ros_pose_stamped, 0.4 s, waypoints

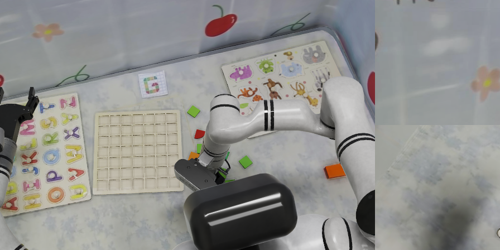R 256 -35 33, -9 12 -99, 81 59 0, 24. L 513 327 221, 93 -26 -27, -27 -96 -1, 64. Camera -47 97 1212, 36 -11 -93, -28 -96 0
right_pose: {position: {x: 0.2563, y: -0.0352, z: 0.0326}, orientation: {x: -0.454, y: -0.888, z: -0.034, w: 0.066}}
right_gripper: {position: 0.0240}
left_pose: {position: {x: 0.5130, y: 0.3266, z: 0.2209}, orientation: {x: 0.789, y: -0.112, z: 0.599, w: 0.079}}
left_gripper: {position: 0.0642}

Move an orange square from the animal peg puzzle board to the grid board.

right_pose: {position: {x: 0.2533, y: -0.0230, z: 0.0231}, orientation: {x: -0.462, y: -0.884, z: -0.034, w: 0.066}}
right_gripper: {position: 0.0200}
